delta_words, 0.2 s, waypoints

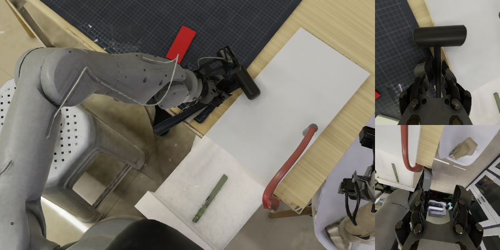R 363 969 59, 0 100 -1, 96 -1 -29, 69. L 104 1188 350, 63 76 15, 44 -19 -88, 18. Camera 1218, 0 98 21, 100 0 0

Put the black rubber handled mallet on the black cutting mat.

R right 0 tipaway 0 open 1 L up 1 away 1 tipaway 0 close 18
